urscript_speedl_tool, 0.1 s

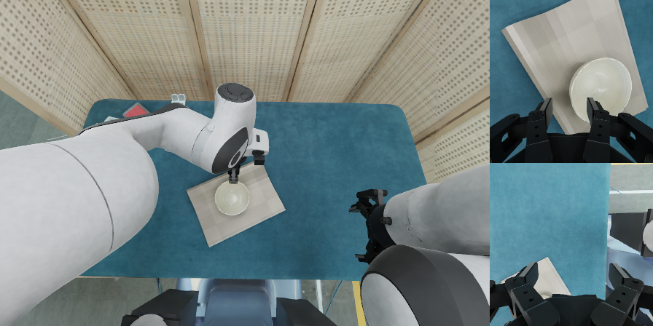R 243 453 24, 0 100 -2, -6 -2 -100, 85. L -30 631 218, -5 99 -15, 0 -15 -99, 43. Camera 759, 1 93 37, 100 -1 0

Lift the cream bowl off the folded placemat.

speedl(in_tool([0.000, 0.000, 0.000, 0.00, 0.00, 0.00]), a=5) # right
rq_move(0) # right
speedl(in_tool([0.004, 0.004, 0.002, 0.00, 0.00, 0.00]), a=5) # left
rq_move(126) # left
